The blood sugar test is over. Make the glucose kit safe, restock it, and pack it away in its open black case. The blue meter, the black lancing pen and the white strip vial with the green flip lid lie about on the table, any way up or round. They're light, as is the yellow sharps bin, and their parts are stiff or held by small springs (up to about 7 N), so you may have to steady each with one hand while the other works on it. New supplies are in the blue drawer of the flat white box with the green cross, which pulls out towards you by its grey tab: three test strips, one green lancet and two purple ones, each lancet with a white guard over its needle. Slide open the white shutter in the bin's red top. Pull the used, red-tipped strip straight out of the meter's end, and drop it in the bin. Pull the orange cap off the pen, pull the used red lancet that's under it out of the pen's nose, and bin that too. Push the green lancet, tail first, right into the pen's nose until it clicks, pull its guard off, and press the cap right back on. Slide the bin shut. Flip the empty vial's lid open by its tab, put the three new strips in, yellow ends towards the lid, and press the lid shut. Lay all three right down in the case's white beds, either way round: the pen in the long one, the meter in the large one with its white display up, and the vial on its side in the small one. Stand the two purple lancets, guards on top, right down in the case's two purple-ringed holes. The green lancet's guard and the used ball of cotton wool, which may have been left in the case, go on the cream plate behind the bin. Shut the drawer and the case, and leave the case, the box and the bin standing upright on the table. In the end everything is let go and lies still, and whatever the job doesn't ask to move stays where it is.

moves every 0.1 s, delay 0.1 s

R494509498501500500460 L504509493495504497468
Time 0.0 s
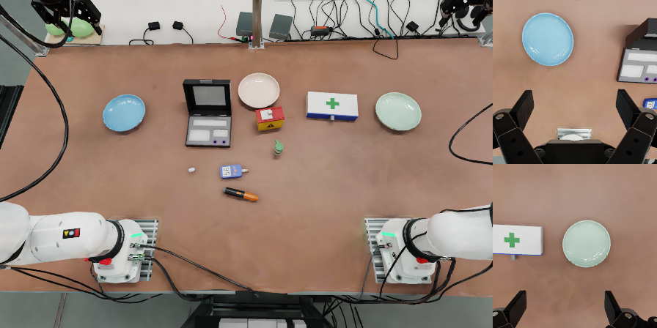C571 R651629395504600495600495494088e642568280 L378630396500600498600500503088e379567278

R488518497501500500460 L509517486491507494468
R475536493502501500460 L518535472483514489468
R464549488503501501471 L526549462478520484483
R455560482505502501487 L531561454477524481500
R450565476505502501495 L534567450479525479500
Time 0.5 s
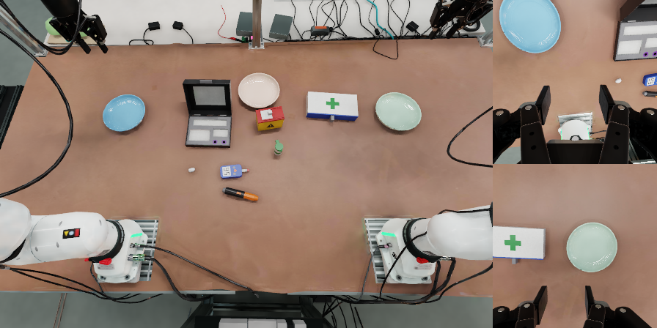C571 R643643396504600497600496495041e641567279 L385643386509597478598488487056e378568282

R448567472506503501500 L537568447483525479500
R449567471506503501500 L539566443487524479500
R450566472506503501500 L540563441494523480500
R452566473506503501500 L541562442500522481500
R453565475506503501500 L541561441506520482500
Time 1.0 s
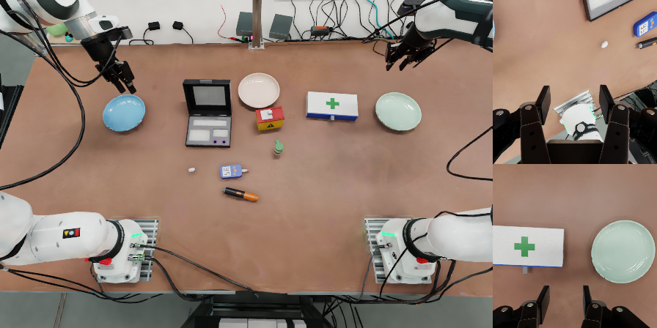C571 R622674389503600503600497493042e638566276 L401673366523587455582458460056e379569284

R453565476506503501500 L541559438510519484500
R453566479506502501500 L540557436517518486500
R454568482506502500500 L540555434522518488500
R457567485505502499500 L540555433528518491500
R459564488505502499500 L539554433531518494500
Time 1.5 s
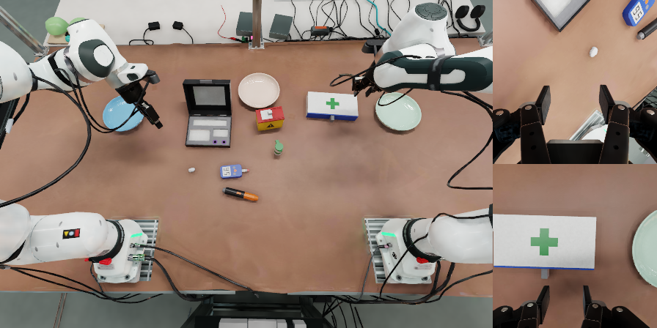C571 R604699381501600510600500491042e634569280 L419698346530590468561456434056e384566274

R464555491504502500500 L536551435534518498500
R469546493504501500500 L532549438535518501500
R478532496 L524540447533516504500
R484522498 L518534456531514506500
R492510500 L510522470524511506500
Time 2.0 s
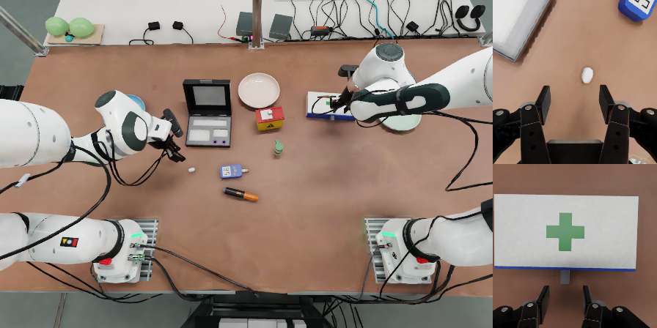C571 R594715378501599512600500491042e630572288 L434717326527596500545487412056e390563262

R496503501 L506514480518509505500
R499499502 L501508491510506504500
R499498503 L499506498505503502500
R500498502 L497504502
R500498502 L497503502
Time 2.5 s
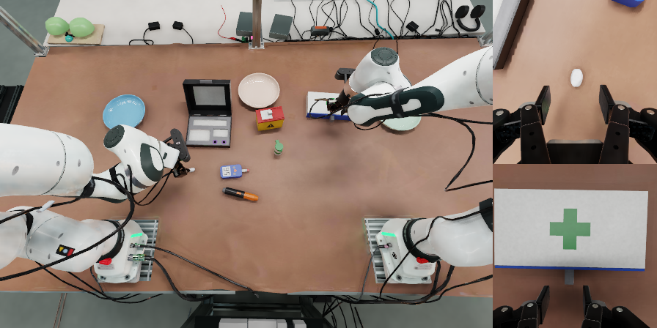C571 R593716378501599513600500491042e630573290 L435720322524597509541499409056e393564260

R500498502 L499502503
L499501503
L500501502
L501501502
L502501501
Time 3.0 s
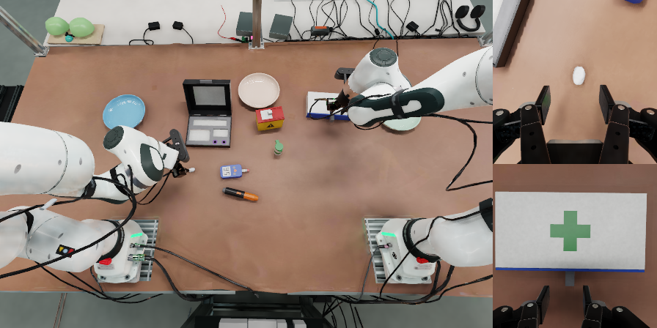C571 R593716378501599513600500490042e630573290 L434720323524597510540500408056e393564261

L502500501
hold
hold
hold
hold
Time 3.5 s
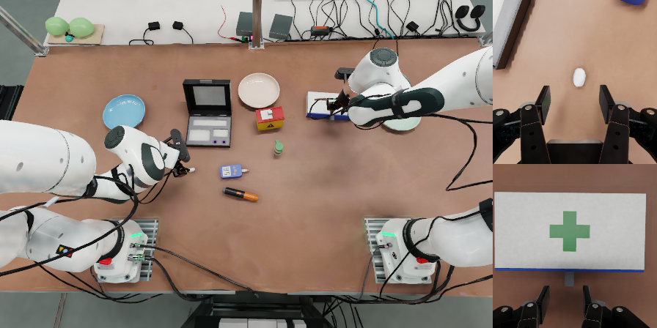C571 R593716379501599514599500490042e630573290 L435720323524597510540500408056e394564263

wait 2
R500508499 L501511498
R500516499 L502522497
R500530498500501500500 L505533497
R500543498 L509542499
R500548499 L511540502
R500548500 L511536505
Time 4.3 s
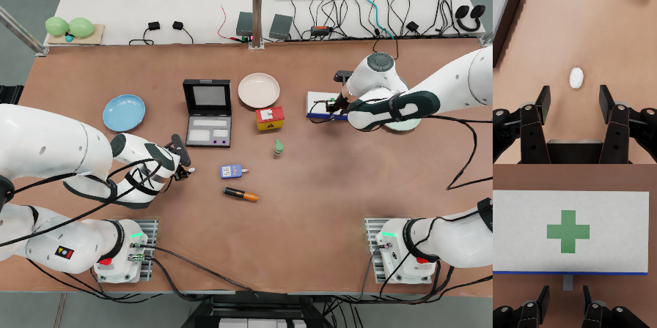C571 R594724378502599515599499490042e628576294 L435729321525596511540500408056e399568274

R500539502 L507524506
R499530505 L505513506
R498519506 L504503504
R497511505 L504497503
R497507504 L503495503
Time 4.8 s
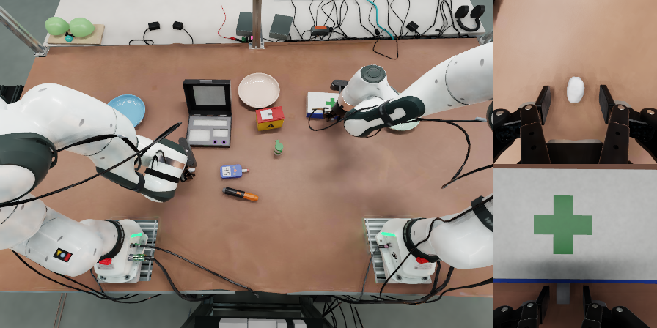C571 R594731379502599514599500490042e626580300 L436735322523597509540499409056e403573284

R498506503 L503495502
R499507502 L503495502
R499507502 L502495502
R499507501 L501496501
R499506502 L500496501
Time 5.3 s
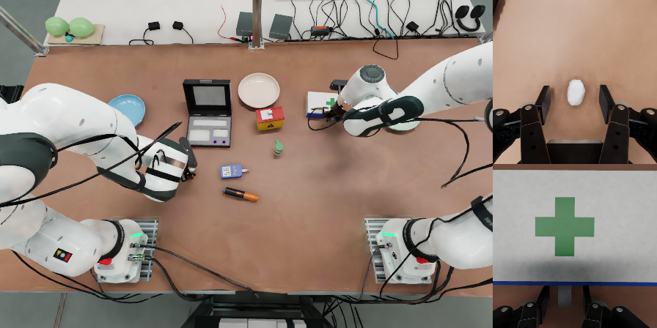C571 R594732379502599514599500489042e626581300 L437735322524597510540499409056e403573284

R499504501 L500496500
R500502501 L500497500
L500498499
L499499498
R500498500 L499500497
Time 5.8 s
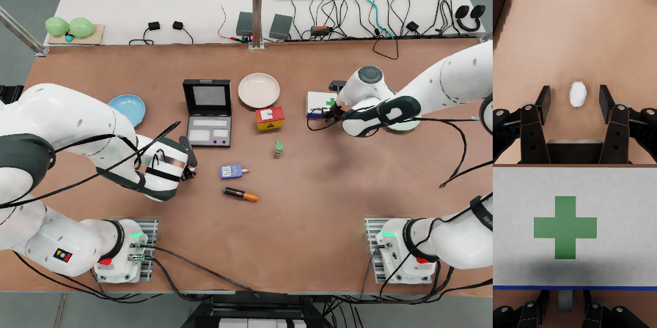C571 R594733379502599514599500489042e626582302 L437734323524596511540500409056e403573283

R500498499 L499500497
R500498499 L499500497
R500498499 L499500498
R500498499
R500498499
R500498499
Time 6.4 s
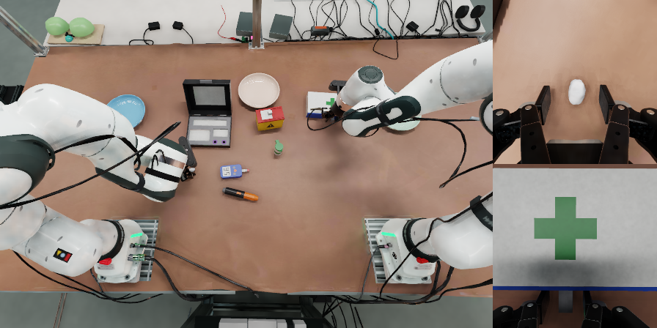C571 R594733379502599514599500489042e626582302 L437734323524597511540500408056e403572283

R500498499
R500498499
R500498499
R500498499
R500498499
R500498499
R500498499500500500460 L500501500500500500460
R501499499500500500460 L500501500500500500460
R501500498500500500460 L500501500500500500460
R501500498500500500475 L500501500500500500460
R501500498500500500484 L500501500500500500474
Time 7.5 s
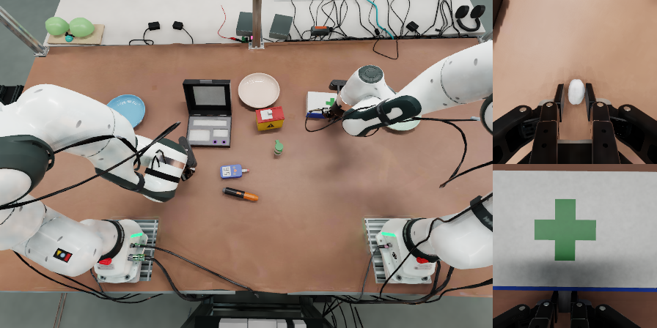C571 R594733380502599514599500489015e626582301 L437734323524597511540500408012e403572283

R501500498500500500484 L500501500500500500485
R501500498500500500484 L500501500500500500492
R501500498 L500501500500500500492
R501500498 L500501500500500500492
R501500498
R501500498
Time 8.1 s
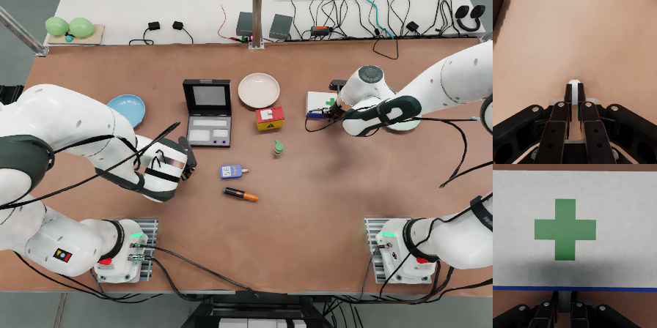C571 R594733380502599514599500489015e626582301 L437734323524597511540500408008e403572283

hold
hold
hold
hold
hold
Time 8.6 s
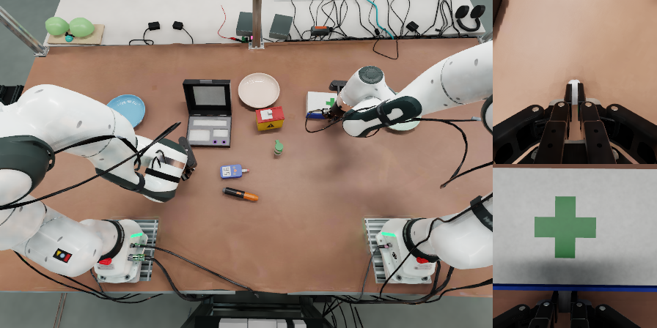C571 R594733379502599514599500489015e626581301 L437734322524597511540500408008e403572283

hold
R499500489 L498488499
R498500478 L495476498
R496500460 L502454501
R494500446 L506435505501497500492
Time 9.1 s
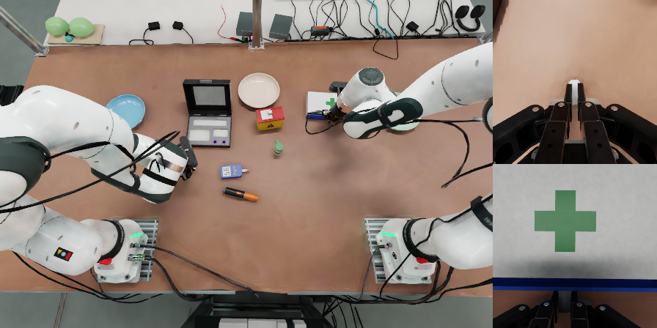C571 R593733375502599514599500489015e626580299 L438732323524597509539499408008e401570278

R494501442 L527427512502495499492e470471403
R494500442 L546423517503493499493e476478412
R495500454 L561424524503491500493e484485431
R496500466 L572427531503490500493e492492454
R497500482 L577436542503489500493e499498485
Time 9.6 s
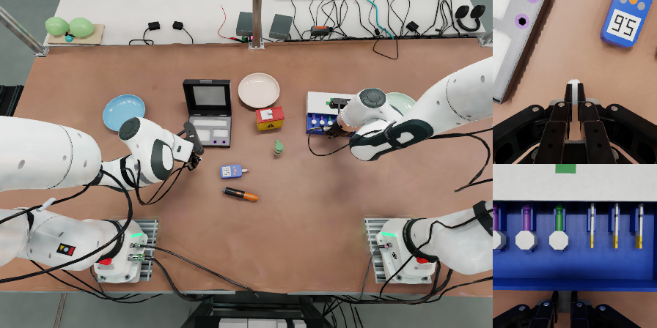C571 R591733356502599514599500489015e624575292 L453711328526596511543499409008e395564262

R499500493 L581443552503489499493
L581455562503489498493
L578468568501490496493
L576485574500490494493
L576498580498490493493
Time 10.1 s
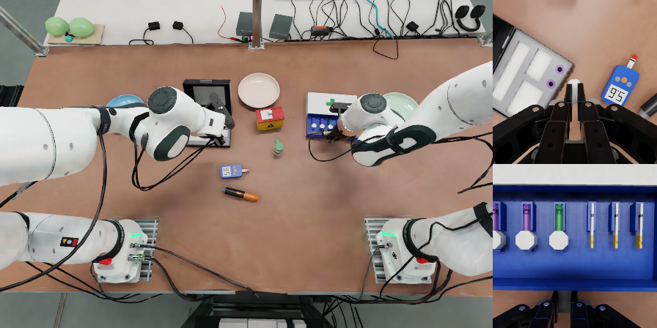C571 R591733354502599514599500489015e624575290 L480691349523595522553507416008e396567269

L570512586497490492493
L566522590497490493493
L559532592498491493493
L553537593499491494493
L545543594500491495493
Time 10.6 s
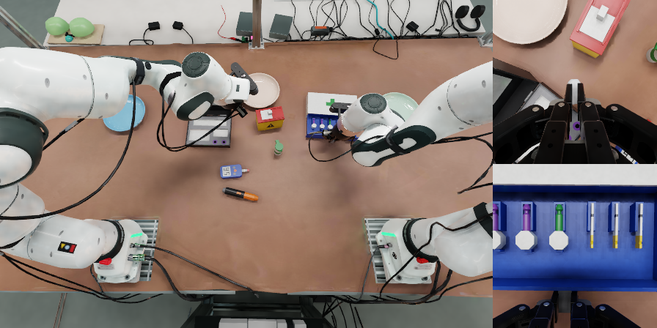C571 R591733354502599514599500489015e624575290 L496696376527594523561502421008e401579293

L538546595501491496493
L533548593502491496493
L529550592502491496493
L525552577502493496493
L521554564502494497493
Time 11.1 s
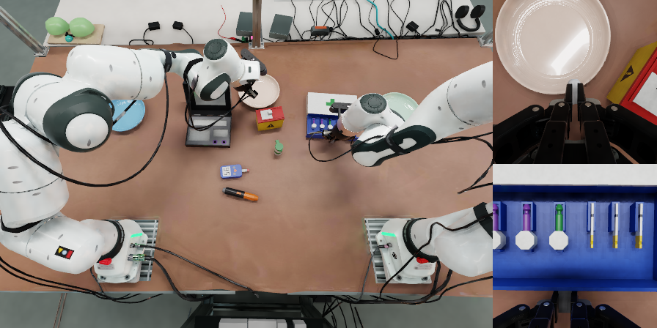C571 R591733354502599514599500489015e624575290 L504714407528593526568500427008e411602313

L517551544502497497493
L513547530503498498493
L510537520503499499493
L509528516503499498493
L508515515504499498493
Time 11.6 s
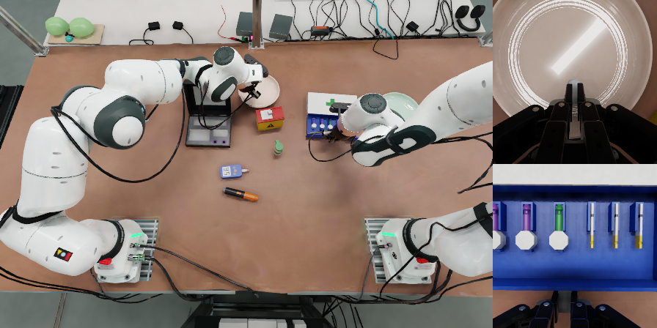C571 R591733354502599514599500489015e624575290 L506730412527593525569499428008e415617319

L507507515504499498493
L505503514504499498493
L505501513503499498493
L505502512503499498493
L504503511503499498493
